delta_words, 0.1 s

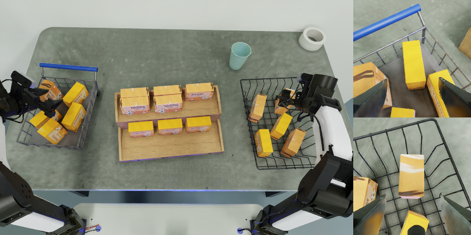R 446 751 429, 14 83 54, 97 0 -25, 61. L -395 710 411, 36 69 63, 84 5 -54, 61. Camera 883, 3 90 43, 100 -3 0

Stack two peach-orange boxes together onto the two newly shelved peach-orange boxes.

R right 0 open 1 L left 31 away 4 ccw 5 tipright 1 open 1
